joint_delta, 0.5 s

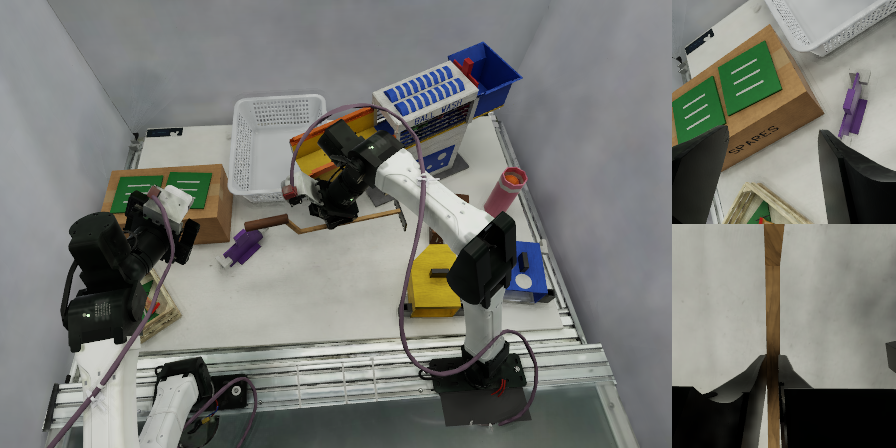R joints 38 113 113 -71 -29 -56, 301 1 190, -7 55 -83, 99 14 2, 9. L joints 6 43 59 -37 22 33, 262 287 305, 90 -28 -34, -40 -83 -39, 65. Camera -141 10 932, 51 -3 -86, -7 -100 -1

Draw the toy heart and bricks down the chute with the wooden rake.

R439353394541492625491 L484529449587622675501
